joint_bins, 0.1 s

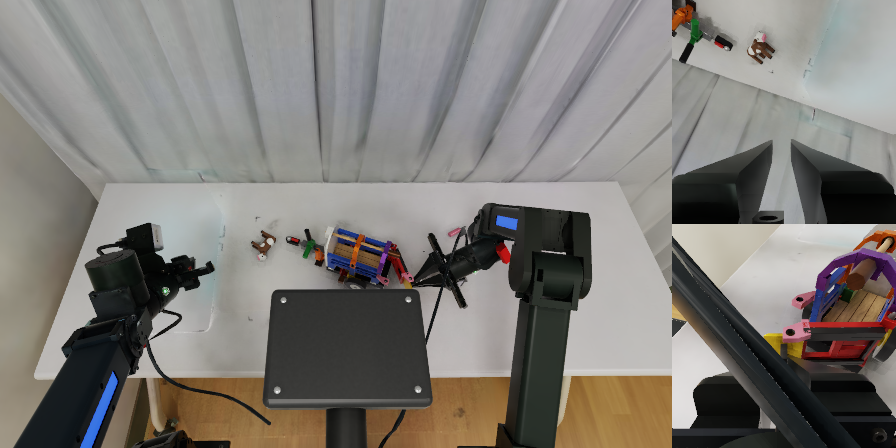R joints -8 149 95 -71 -53 47, 355 -154 61, -24 83 -51, 96 29 3, 6. L joints 15 68 31 -7 17 -8, 323 288 211, 76 -8 -65, -15 94 -30, 15. Camera 21 13 852, 52 1 -85, 2 -100 0

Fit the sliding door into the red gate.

128 129 130 127 128 128 0 128 128 128 128 128 128 47
